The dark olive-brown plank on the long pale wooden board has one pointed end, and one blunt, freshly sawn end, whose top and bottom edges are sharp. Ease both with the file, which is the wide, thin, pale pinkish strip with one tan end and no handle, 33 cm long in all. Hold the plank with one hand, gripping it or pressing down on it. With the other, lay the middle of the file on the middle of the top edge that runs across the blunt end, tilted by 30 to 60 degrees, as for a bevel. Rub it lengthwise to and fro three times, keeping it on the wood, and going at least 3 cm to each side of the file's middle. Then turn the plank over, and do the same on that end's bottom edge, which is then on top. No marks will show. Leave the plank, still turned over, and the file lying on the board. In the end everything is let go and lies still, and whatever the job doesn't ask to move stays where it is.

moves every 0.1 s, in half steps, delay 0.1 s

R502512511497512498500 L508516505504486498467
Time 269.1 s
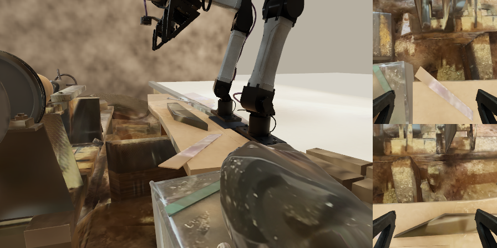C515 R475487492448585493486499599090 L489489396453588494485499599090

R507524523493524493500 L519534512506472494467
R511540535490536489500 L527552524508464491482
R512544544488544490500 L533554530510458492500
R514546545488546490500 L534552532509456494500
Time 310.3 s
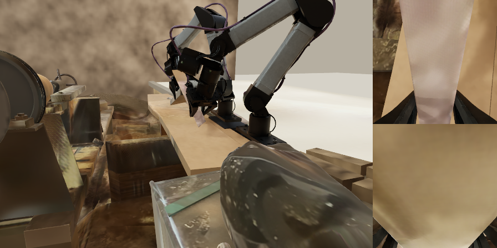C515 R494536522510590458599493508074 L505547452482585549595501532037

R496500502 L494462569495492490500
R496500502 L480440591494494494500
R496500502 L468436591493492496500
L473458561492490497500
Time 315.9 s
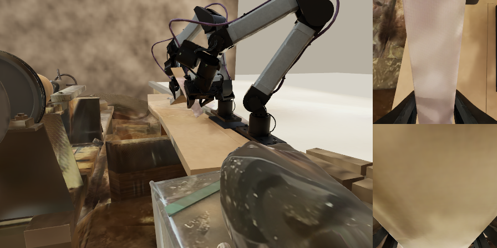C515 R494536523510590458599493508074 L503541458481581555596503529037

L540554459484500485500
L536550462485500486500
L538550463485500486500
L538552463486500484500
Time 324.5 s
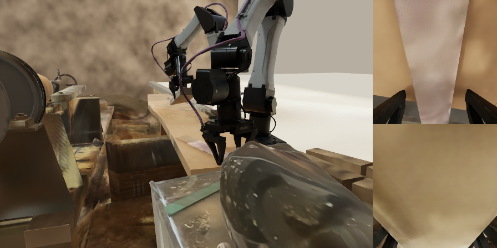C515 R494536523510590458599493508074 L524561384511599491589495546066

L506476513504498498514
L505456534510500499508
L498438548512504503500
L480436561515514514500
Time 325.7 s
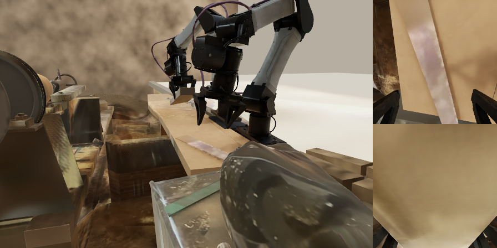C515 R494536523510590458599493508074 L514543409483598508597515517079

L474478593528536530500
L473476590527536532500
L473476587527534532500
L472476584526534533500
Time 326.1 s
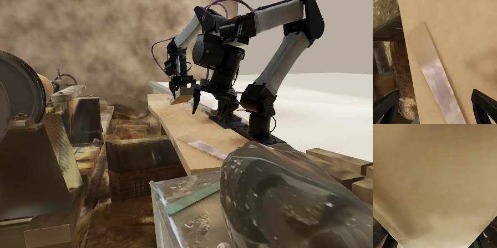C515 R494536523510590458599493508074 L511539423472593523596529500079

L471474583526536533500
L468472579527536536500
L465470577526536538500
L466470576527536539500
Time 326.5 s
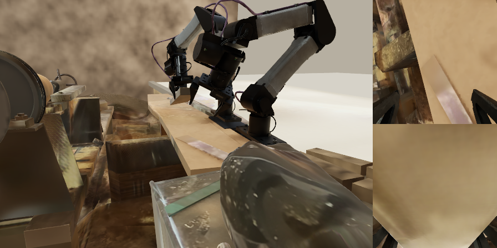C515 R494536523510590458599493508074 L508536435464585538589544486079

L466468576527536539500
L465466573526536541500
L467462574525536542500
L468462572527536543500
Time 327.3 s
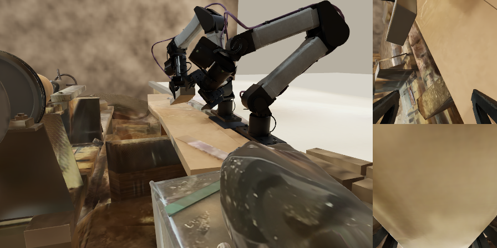C515 R494536523510590458599493508074 L503529457460561569560574469079

L479462574529540540500
L483466553523528531500
L483466549521526530500
L484468544521524527500
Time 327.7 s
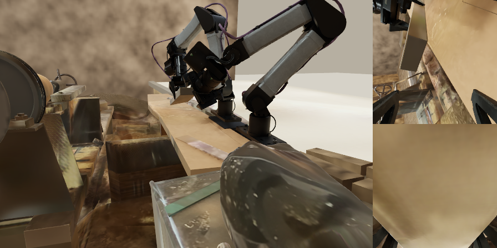C515 R494536523510590458599493508074 L502527467467549581544584468079

L489472547520526525500
L492476535516520520500
L493478529515516517500
L494476525515514517500
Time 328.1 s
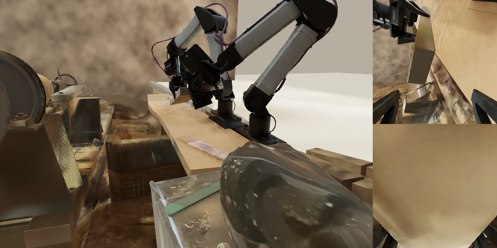C515 R494536523510590458599493508074 L501526472472542587534589468079

L497482527515516514500
L497484527513516513500
L497484527513514513500
L498484525513514513500
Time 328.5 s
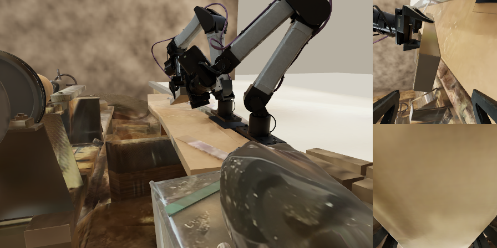C515 R494536523510590458599493508074 L501525476476537590527591470079

L499484521512512510500
L499484513509508508500
L499486509508506505500
L500488507505504503500
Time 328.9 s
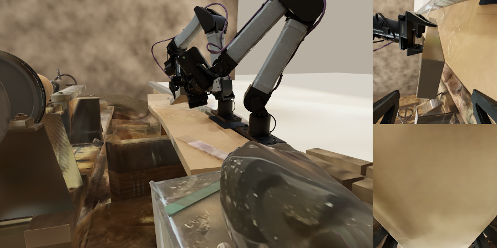C515 R494536523510590458599493508074 L500524478478533592522593472079

L501490506506504502500
L501492506504504500500
L501492503
L501496503
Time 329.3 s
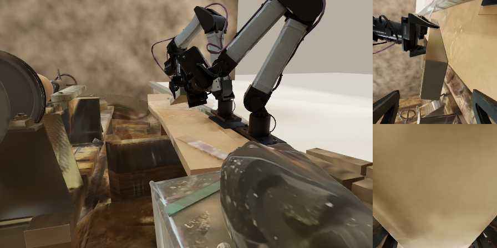C515 R494536523510590458599493508074 L501523478479531593521594473079

L501496503
hold
hold
hold
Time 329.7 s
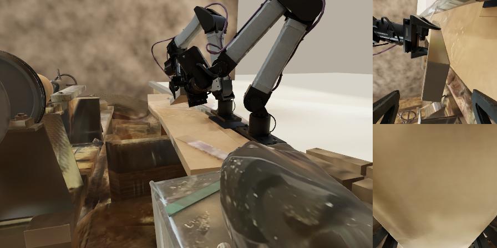C515 R494536523510590458599493508074 L501523479480531593521594474079

hold
L493504519500502507500
L486510536499504513500
L479514548497502519500
L471510546498498525500
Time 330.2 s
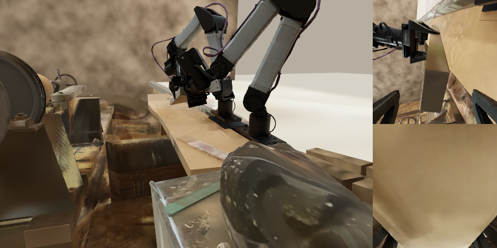C515 R494536523510590458599493508074 L502524483484530594519594473079

L465504544499496528500
L463502543499494531500
L466494528501494524460
L467486515501492520460
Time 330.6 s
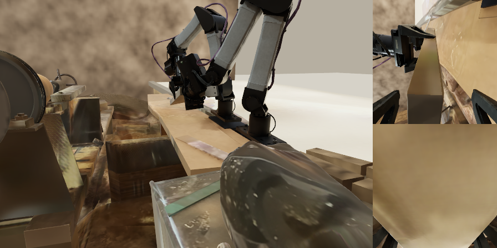C515 R494536523510590458599493508074 L501528490486531594511595470070

L469480504502490515460
L477492499499490509475
L481496497498492506484
L482498495498490503485
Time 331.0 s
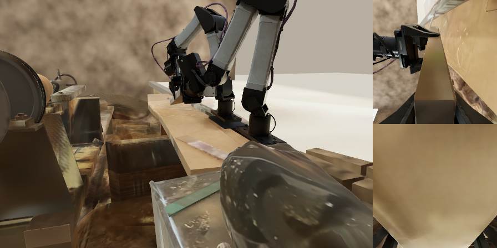C515 R494536523510591459599493508074 L500526492484528595504596472030

L483498496498492503485
L485498498498492503485
R501498498500500500515 L485498498498492503490
R501498498500500500515 L485498498499492502490
R501498498500500500514 L485498498499494502490
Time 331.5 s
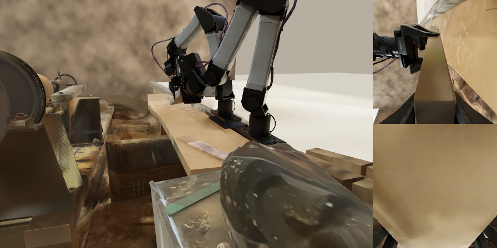C515 R494535522510590458599493508081 L499527492482529594504596471030

R496510507 L494494501
R492520512 L494494501
R492522512 L496494500
R498502515501498498500 L496494500
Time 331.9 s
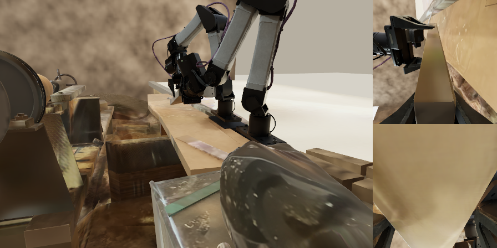C515 R495533521509590457599493508088 L499527492481529594504596471030

R504482517499498494500 L496494500
R498466529512500496500 L496494500
R493456536524500496500 L496494500
R492456538535502497500 L496494500
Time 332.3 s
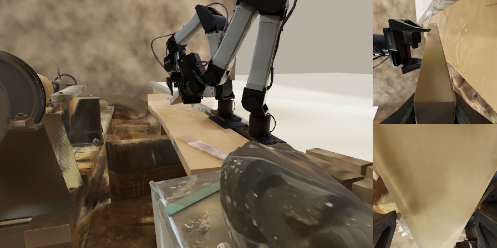C515 R493531524508591460600494508088 L498527492481529594504596471030

R490454538543504499500 L497494501
R486450536549502501500 L497496501
R482450539551502502500 L497496501
R481458530543502504500 L497496501506494480490
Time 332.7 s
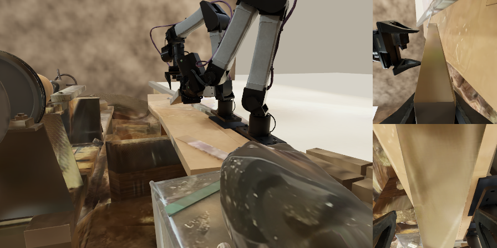C515 R490525528508597477600494507088 L498527492481530594505596471030

R482466521532500506500 L497494501509488456490
R488478516520500506500 L499494502517478421490
R492486516516502505500 L499494502521472393490
R493490515512502503500 L500494500526466370490
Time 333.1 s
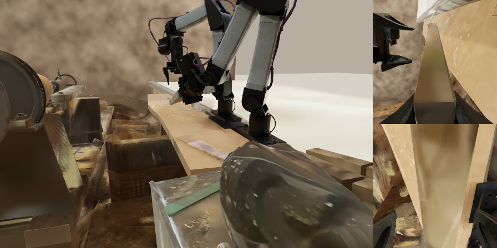C515 R489521529507599488600494507088 L497527492482530594528593476030

R494492513512502503500 L502496501529464355490
R494492513511500505500 L506496502533464345490
R494492513511500505500 L512494503535464342490
R495492511510500504500 L517488506539468342490
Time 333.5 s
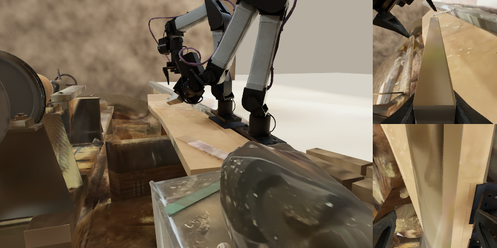C515 R488521529506599490600494506088 L493530490481532593585553499030

R496494507508500503500 L518482509540468345490
R497498505 L514474511542468349490
R498498503 L511470512542466353490
L509466513540464355490
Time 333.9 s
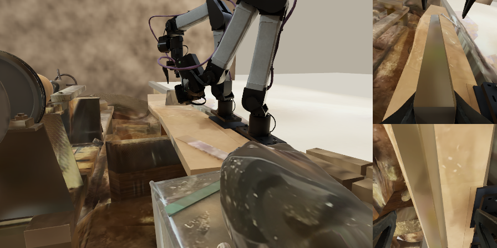C515 R488520530505600494600496506088 L495535489485531594594474523030

L505466510540464355490
L502468508537464364490
L500472507532464371490
R493510486490488501500 L501478506527470394490
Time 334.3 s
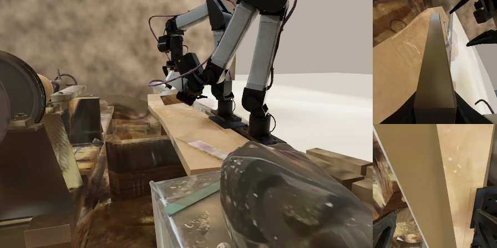C515 R488520530505600494600496506088 L499535490487525596546415528030

R486518477485480502500 L500482504521476419490
R483522470480476501500 L501488503514482440490
R483528468479474499500 L501490503509488468490
R486532470478476498500 L503494502505494484490
